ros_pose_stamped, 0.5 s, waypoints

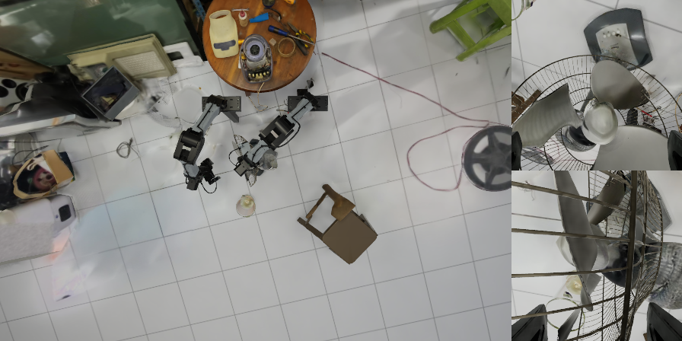R -299 99 -104, -1 17 -99, 36 -92 -16, 66. L -372 296 -119, -7 -39 -92, 85 46 -26, 98. Camera -254 -6 1320, -8 4 -100, 0 -100 -4
right_pose: {position: {x: -0.2987, y: 0.0986, z: -0.1042}, orientation: {x: -0.980, y: -0.181, z: -0.013, w: 0.083}}
right_gripper: {position: 0.0659}
left_pose: {position: {x: -0.3724, y: 0.2957, z: -0.1188}, orientation: {x: 0.483, y: 0.852, z: -0.189, w: 0.069}}
left_gripper: {position: 0.0979}

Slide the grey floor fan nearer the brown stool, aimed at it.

right_pose: {position: {x: -0.3485, y: 0.0599, z: -0.0967}, orientation: {x: -0.931, y: -0.360, z: 0.016, w: 0.062}}
right_gripper: {position: 0.0456}
left_pose: {position: {x: -0.3791, y: 0.3239, z: -0.1177}, orientation: {x: 0.479, y: 0.864, z: -0.152, w: 0.029}}
